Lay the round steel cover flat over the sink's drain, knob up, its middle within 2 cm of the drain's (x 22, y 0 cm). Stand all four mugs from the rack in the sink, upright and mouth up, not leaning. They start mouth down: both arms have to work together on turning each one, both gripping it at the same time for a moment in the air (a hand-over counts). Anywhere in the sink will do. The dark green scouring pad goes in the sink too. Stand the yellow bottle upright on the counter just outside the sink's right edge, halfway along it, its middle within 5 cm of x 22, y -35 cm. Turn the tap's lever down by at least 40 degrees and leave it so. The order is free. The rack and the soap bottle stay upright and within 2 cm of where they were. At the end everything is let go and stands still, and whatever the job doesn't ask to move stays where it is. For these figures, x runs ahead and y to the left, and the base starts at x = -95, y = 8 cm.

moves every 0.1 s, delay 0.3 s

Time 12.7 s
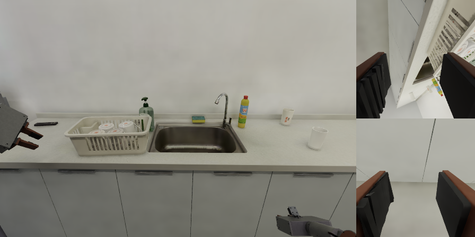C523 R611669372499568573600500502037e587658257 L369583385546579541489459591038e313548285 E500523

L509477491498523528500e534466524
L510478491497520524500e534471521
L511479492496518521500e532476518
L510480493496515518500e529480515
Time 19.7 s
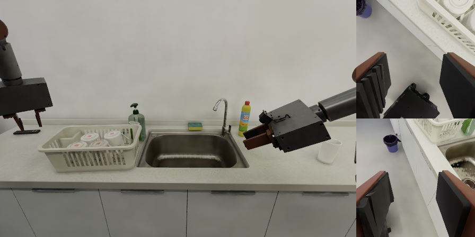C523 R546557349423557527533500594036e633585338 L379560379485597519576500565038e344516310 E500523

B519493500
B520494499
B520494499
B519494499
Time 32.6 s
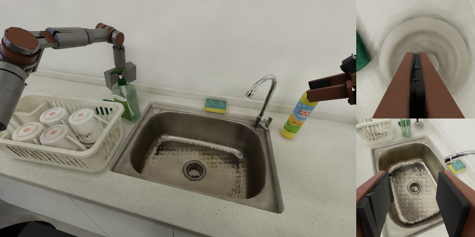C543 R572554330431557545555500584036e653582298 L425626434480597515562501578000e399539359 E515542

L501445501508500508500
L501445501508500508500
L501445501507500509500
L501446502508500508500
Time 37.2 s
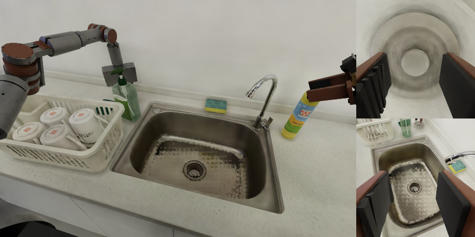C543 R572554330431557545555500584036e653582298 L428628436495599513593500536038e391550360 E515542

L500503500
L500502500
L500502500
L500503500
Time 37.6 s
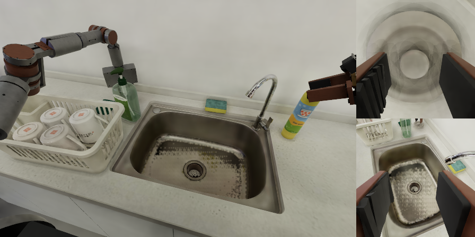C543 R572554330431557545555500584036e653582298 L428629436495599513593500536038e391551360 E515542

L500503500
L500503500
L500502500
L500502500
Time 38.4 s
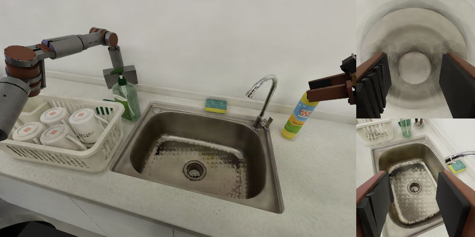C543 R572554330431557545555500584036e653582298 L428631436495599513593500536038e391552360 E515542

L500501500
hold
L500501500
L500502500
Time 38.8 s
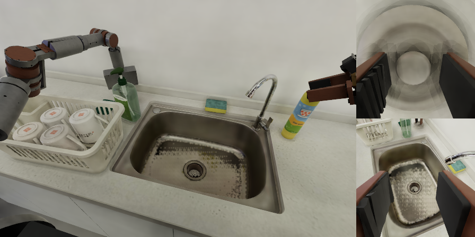C543 R572554330431557545555500584036e653582298 L428632436495599513593500536038e391552360 E515542

hold
L500501500
L500501500
L500501500
L500501500
L500501500
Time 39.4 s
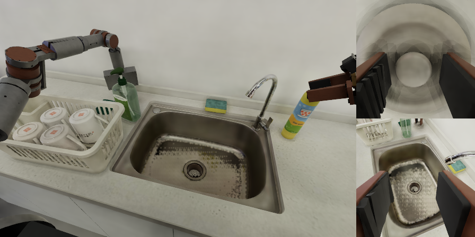C543 R572554330431557545555500584036e653582298 L428633436495599513593500536038e391552360 E515542

L500502500
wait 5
L500500500500500500463
L500500500500500500463
L500500500500500500472
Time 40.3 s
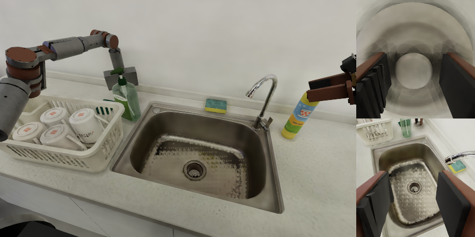C543 R572554330431557545555500584036e653582298 L428633436495599513593500536038e391553361 E515542

L500500500500500500472
L500500500500500500472
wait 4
L500489500
L500478500
L500463500504500501490
L501449502507500502490
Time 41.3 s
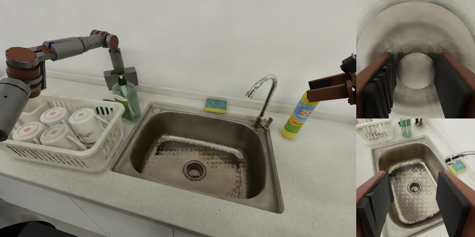C543 R572554330431557545555500584036e653582298 L428633436495599513593500536029e391552360 E515542

L500443502508500503490
L500443502508500503490
L500443501508501502490
L500443501509501502490
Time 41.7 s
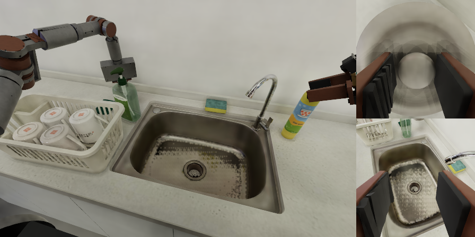C543 R572554330431557545555500584036e653582298 L428617436492598519593501536029e389543359 E515542

L500444501508500503490
L501445501508500503490
L502457502507500502490
L501470501504500501490
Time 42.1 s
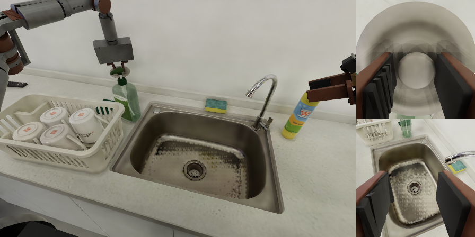C543 R572554330431557545555500584036e653582298 L427594436488595530593501536029e387531355 E515542

L500485500
L500495500
hold
hold
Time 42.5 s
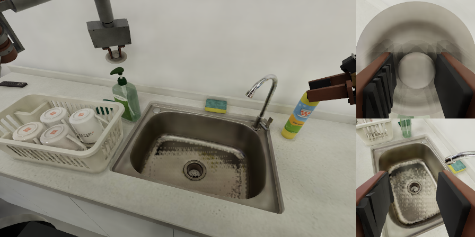C543 R572554330431557545555500584036e653582298 L428579436485592537593500537029e388523352 E515542

hold
L521500492500502499490e508495499
L573502469499506497490e531485495
L622510434497509496490e557474489
L636523401494510497490e572470480
L614534386492507500490e573472472
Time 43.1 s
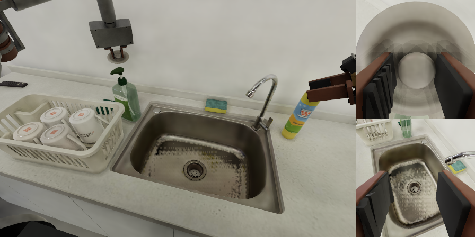C543 R571554330431557545555500584036e653582298 L435579433487592537594499535029e393521351 E515542

L577536396492503503490e564478470
L539526432495501504490e542488478
L512510475e517496491
L502502496
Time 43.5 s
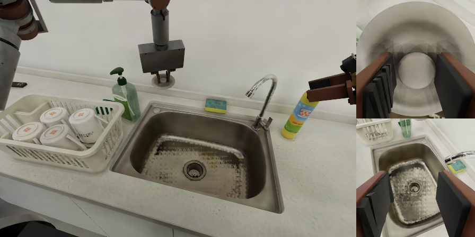C543 R572554330431557545555500584036e653582298 L487590393495596529597498525029e418511344 E515542

hold
hold
hold
L505511500499500500490e507505502
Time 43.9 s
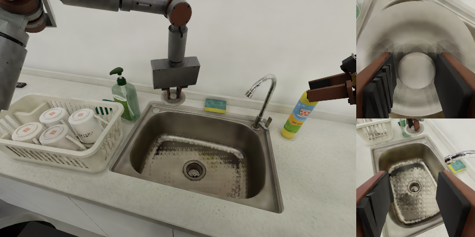C543 R572554330431557545555500584036e653582298 L493594381492596526597502524029e428509340 E515542

L518545499496501500490e524521506
L531586494494502501490e544542508
L536619486493503501490e557561506
L537636475493504501490e560574500
L533636464494505500490e557580492
L528622457496506499490e547574485
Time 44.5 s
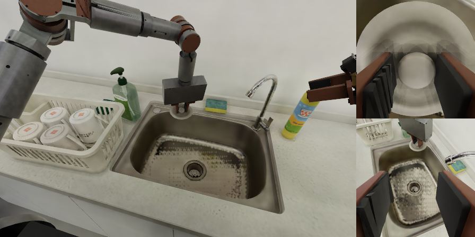C543 R572554330431557545555500584036e653582298 L504619381494598521597501523029e439521341 E515542

L519595459497506499490e535560482
L511557471498504499490e520537486
L503521488e507514494
L501503498
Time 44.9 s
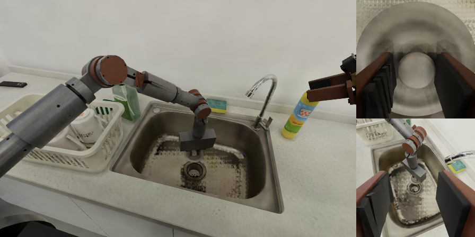C543 R572554330431557545555500584036e653582298 L518672367497599514599501515029e460549339 E515542

hold
hold
hold
hold
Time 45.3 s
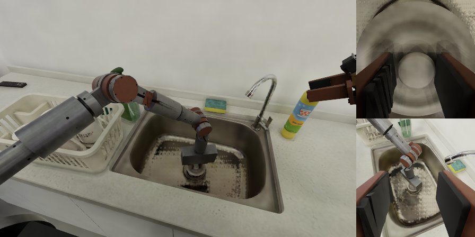C543 R572554330431557545555500584036e653582298 L520682361498599513599500513029e465559336 E515542

L500508500e501507500
L500523500e503521498
L500526500e503524497
L498515498e501513498
L500503500
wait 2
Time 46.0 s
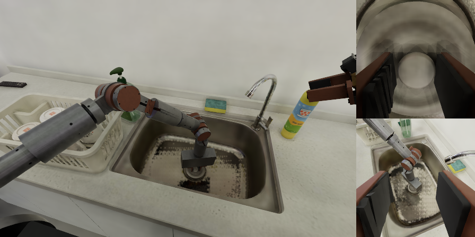C543 R572554330431557545555500584036e653582298 L519689362498599513599500513029e465564336 E515542

hold
hold
L500500500500500500514
L500500500500500500507
hold
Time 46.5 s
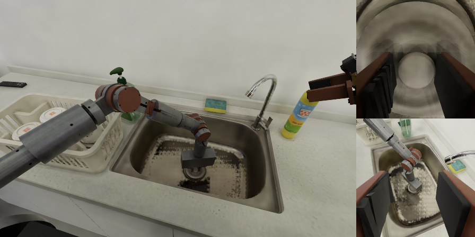C543 R572554330431557545555500584036e653582298 L519690362498599513599500513029e465565336 E515542

hold
hold
hold
hold
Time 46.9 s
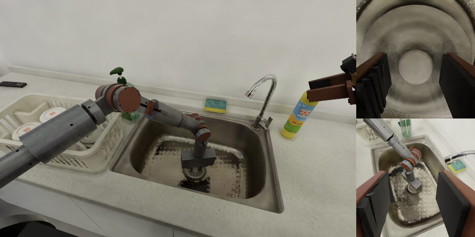C543 R572554330431557545555500584036e653582298 L520690362498599513599500513037e465565336 E515542

L500488500500500500536
L500476500500500500536
L501472500500500500517
L500473501
L500484501
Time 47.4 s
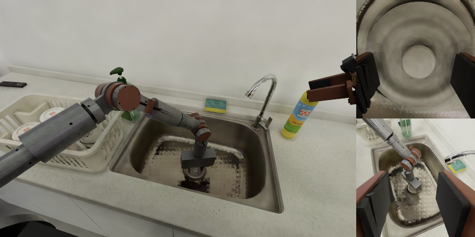C543 R572554330431557545555500584036e653582298 L519687361498599513599501513064e465563336 E515542

L501495501
hold
hold
hold
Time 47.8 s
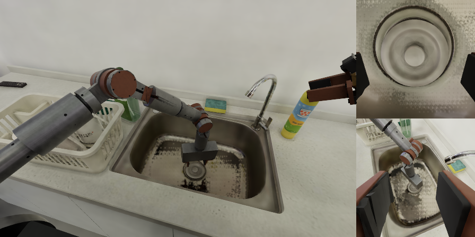C543 R572554330431557545555500584036e653582298 L520678363498599514599500513073e463554337 E515542

hold
L495489512501500500500e495492504
L482461546504499501500e480475515
L464424581507499501500e461454525
L448390604509498500500e441436528
L466427564506498499500e461459515
L457418558506497498500e452456511
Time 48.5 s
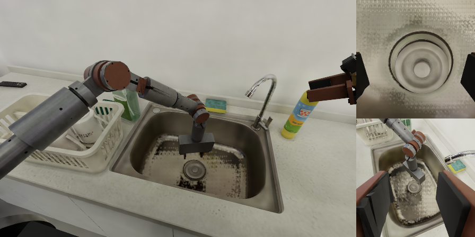C543 R572554330431557545555500584036e653582298 L513667374496599516599502513073e458549340 E515542

L426382569506498499500e426441509
L451413550506498497500e447459504
L451424532504498497500e449467498
L430408531503500497500e432462494
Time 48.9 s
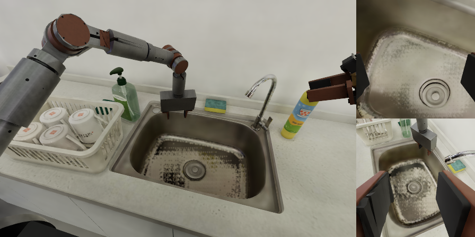C543 R572554330431557545555500584036e653582298 L492628405495597525599501515073e437528347 E515542

L433409528504499494500e432466490
L459448512502499496500e459482492
L485481504e485494497
L498496501
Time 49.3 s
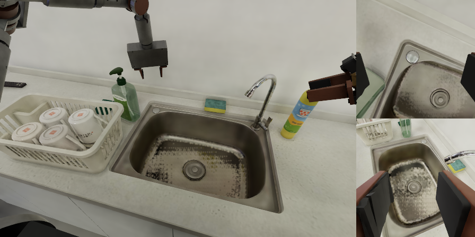C543 R571554330431557545555500584036e653582298 L465590421499595532598495517073e411511346 E515542

hold
hold
hold
hold
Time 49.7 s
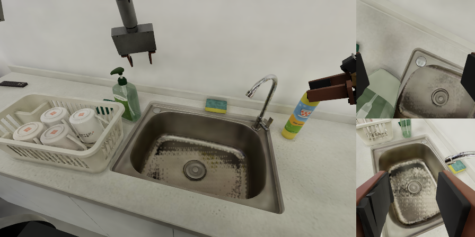C543 R572554330431557545555500584036e653582298 L459581423501594533598493517073e402507344 E515542

L480508504499499502500e493503502
L432529513494495508500e475511508
L380553514488491513500e458522514
L357566502484490515500e447528513
L369563487484491513500e451527509
L414543485488494508500e467519505
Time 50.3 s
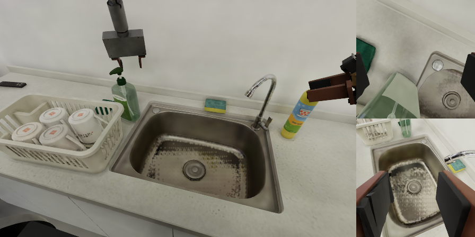C543 R572554330431557545555500584036e653582298 L439589425493596527598502521073e396510346 E515542

L466517492495498503500e487508502
L494504498
hold
hold
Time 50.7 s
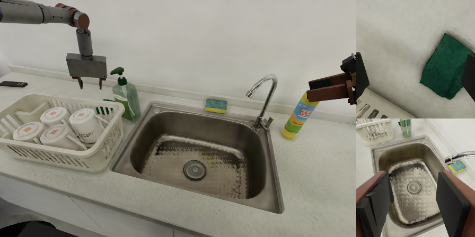C543 R571554330431557545555500584036e653582298 L394612421475597506593522529073e379520349 E515542

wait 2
L505513485494506496500e488506500
L518539449483520487500e463521498
L528548423478530480500e445531494
L522533436484524482500e455527492
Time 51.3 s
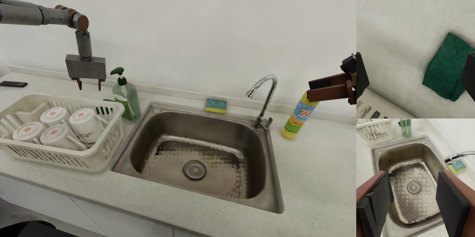C543 R572554330431557545555500584036e653582298 L394613420476597505594522526073e377521349 E515542

L510511472494509491500e480512496
L502501495
hold
hold
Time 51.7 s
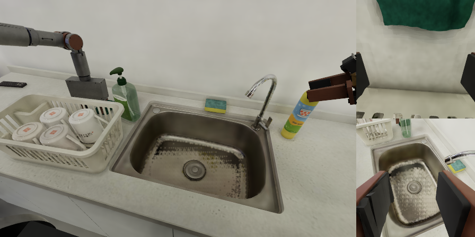C543 R571554330431557545555500584036e653582298 L403628395498599486600501491073e361530347 E515542

hold
L501504503500501500500e502506503
L503513509500502501500e504518508
L505520512e504528511
L503518508e502525508
L501509503e500511503
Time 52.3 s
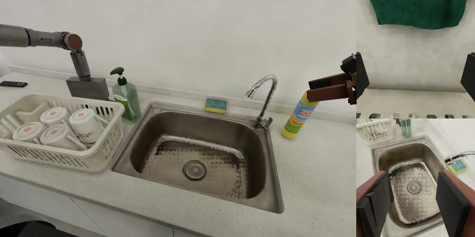C543 R572554330431557545555500584036e653582298 L405628396499599487599500490073e360532347 E515542

L500502500
hold
hold
hold
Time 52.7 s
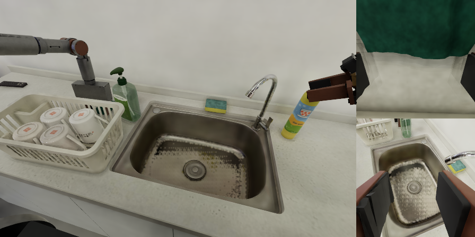C543 R572554330431557545555500584036e653582298 L405633399498599486599500489073e361540350 E515542

L500500501500501499500
L500500503
L500500503
L500500503
L500501503
L500501504e499510502
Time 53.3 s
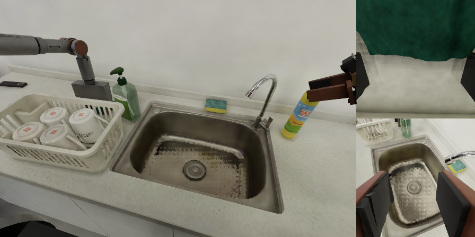C543 R572554330431557545555500584036e653582298 L405634400498599487599500488073e361540350 E515542

L499500503499501500500e499511502
L500501503
L500501503
hold
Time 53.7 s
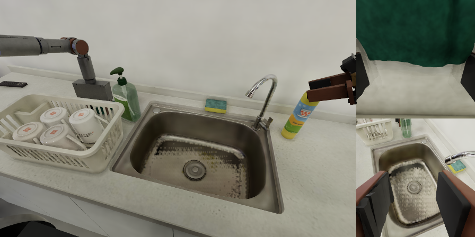C543 R572554330431557545555500584036e653582298 L405634401499599486599500488073e362542351 E515542

hold
hold
hold
L500499500500501500490
